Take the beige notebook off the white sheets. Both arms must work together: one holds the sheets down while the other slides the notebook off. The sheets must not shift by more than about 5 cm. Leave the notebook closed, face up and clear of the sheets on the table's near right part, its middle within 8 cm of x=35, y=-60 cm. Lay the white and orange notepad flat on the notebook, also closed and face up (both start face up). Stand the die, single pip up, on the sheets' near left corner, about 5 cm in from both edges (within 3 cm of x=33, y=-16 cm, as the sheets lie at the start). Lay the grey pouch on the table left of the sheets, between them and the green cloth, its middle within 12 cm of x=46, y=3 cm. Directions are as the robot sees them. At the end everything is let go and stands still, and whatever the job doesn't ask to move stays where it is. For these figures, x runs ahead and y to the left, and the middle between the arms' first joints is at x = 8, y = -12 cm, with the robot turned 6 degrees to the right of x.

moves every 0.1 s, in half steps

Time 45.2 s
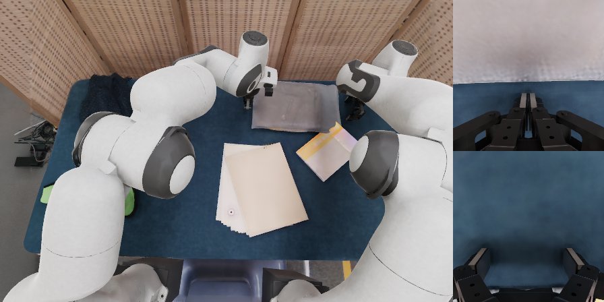C569 R619715372499600500489500401074e577598274 L518711375501600498489498401002e457599286

R475478494 L496508512
R475478494 L496504512507500503499
R480478494 L496502512507500503499
R491480496 L496502512507500503499
R502484496 L496502512
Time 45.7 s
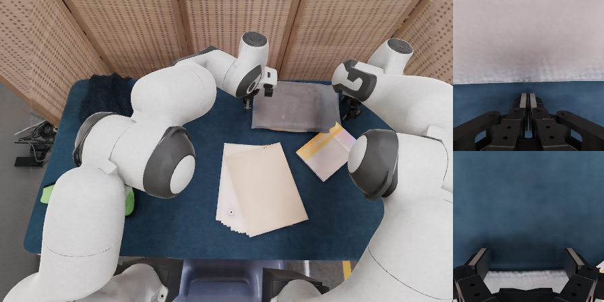C569 R614713371499600499491499400074e575595273 L518711376501600499488499401002e457599286

R511490498 L496502509
R513498499 L499502506
R512504500
R508506502
R505506504
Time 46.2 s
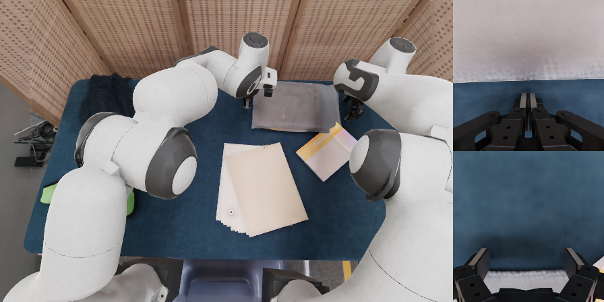C569 R616711371500600499491499400074e575594273 L517711377500600500488500401002e458600286

R503506505
R502506506
R502506506
R502506506
R502504506
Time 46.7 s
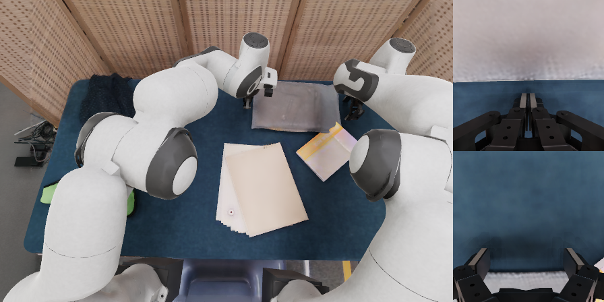C569 R616712370500600499491499400074e575594273 L517711377500600501489501401002e458600286

R502504506
R502500506
R502500506
R502498506
R500498504
